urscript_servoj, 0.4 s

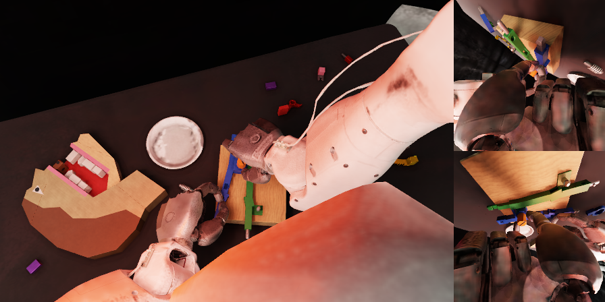R joints 120 -3 -68 109 -56 -40 -39, 413 -63 82, 12 2 -99, -99 -3 -12, 25, tips -52 -75 196, -49 -109 197, -28 -77 96, -8 -81 89, 9 -88 81. L joints 79 -44 -38 110 -83 -52 -29, 356 2 65, 14 -70 -70, 98 20 0, 0, tips -46 89 187, -45 95 187, -29 79 95, -10 81 92, 9 87 82. Camera 186 62 801, 34 -14 -93, -37 -93 0
servoj([2.0917, -0.0488, -1.1835, 1.8941, -0.9705, -0.7041, -0.6881]) # right
rq_move(186) # right
set_thumb([-0.052, -0.075, 0.196]) # right
set_index([-0.049, -0.109, 0.197]) # right
set_middle([-0.028, -0.077, 0.096]) # right
set_ring([-0.008, -0.081, 0.089]) # right
set_little([0.009, -0.088, 0.081]) # right
servoj([1.3841, -0.7607, -0.6561, 1.9127, -1.4458, -0.9057, -0.5111]) # left
rq_move(255) # left
set_thumb([-0.046, 0.089, 0.187]) # left
set_index([-0.045, 0.095, 0.187]) # left
set_middle([-0.029, 0.079, 0.095]) # left
set_ring([-0.010, 0.081, 0.092]) # left
set_little([0.009, 0.087, 0.082]) # left

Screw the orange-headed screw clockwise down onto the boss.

servoj([2.0951, -0.0520, -1.1951, 1.8908, -0.9938, -0.7024, -0.6554]) # right
rq_move(176) # right
servoj([1.3846, -0.7603, -0.6583, 1.9138, -1.4448, -0.9013, -0.5164]) # left
